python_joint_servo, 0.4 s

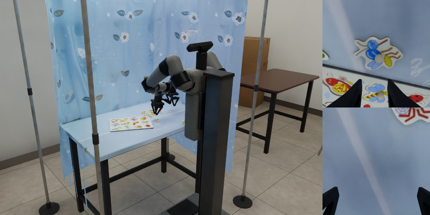R joints -40 42 -42 -89 -25 46 -78, 514 -269 81, 0 0 -100, 94 -33 0, 88. L joints -52 -2 -74 -73 -34 57 -79, 466 -63 61, 6 15 -99, -98 21 -2, 28. Camera -1060 1173 820, 72 -61 -34, -65 -76 0
right.servo_j([-0.705, 0.738, -0.739, -1.557, -0.430, 0.798, -1.360])
right.gripper.move(0.088)
left.servo_j([-0.907, -0.036, -1.297, -1.269, -0.588, 0.988, -1.375])
left.gripper.move(0.028)

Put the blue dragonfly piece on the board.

right.servo_j([-0.700, 0.742, -0.745, -1.569, -0.431, 0.807, -1.351])
right.gripper.move(0.090)
left.servo_j([-0.866, -0.074, -1.294, -1.213, -0.602, 1.000, -1.365])
left.gripper.move(0.029)
